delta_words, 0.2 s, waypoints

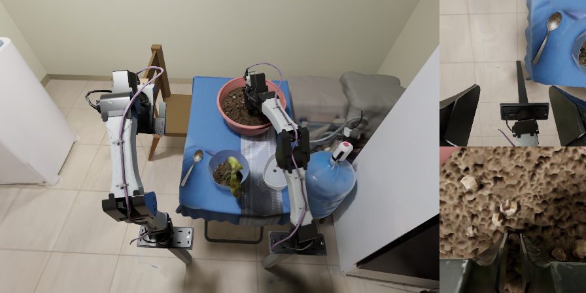R 136 889 777, -18 68 71, 97 -1 25, 15. L -238 671 466, 4 88 48, 100 -1 -7, 87. Camera 988, 0 86 52, 100 0 0

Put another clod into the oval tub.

R up 12 near 1 close 15 L right 0
